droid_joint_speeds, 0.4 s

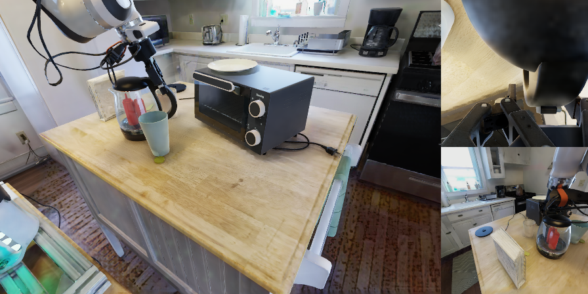R joints -26 5 31 -134 -32 146 75, 554 16 157, 22 -22 -95, 71 71 0, 55. Camera 33 -565 399, 69 47 -55, 54 -84 -4

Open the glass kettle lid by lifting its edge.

[0.09, -0.27, 0.04, 0.16, 0.36, -0.34, -0.23, 0.31]
